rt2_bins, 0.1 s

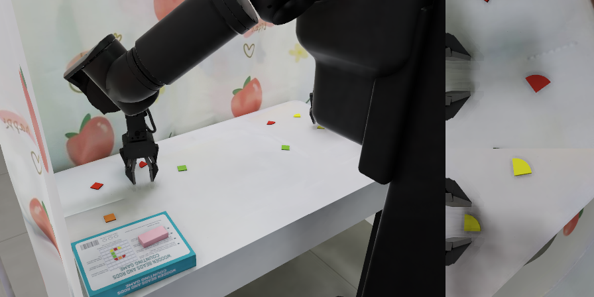R 356 -350 31, 1 0 -100, -71 -71 -1, 40. L 410 276 29, 0 0 -100, -35 -94 0, 39. Camera -466 644 674, 69 -50 -52, -59 -81 0

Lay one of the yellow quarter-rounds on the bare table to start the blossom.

0 128 128 128 128 128 129 160 128 129 128 128 128 128 162
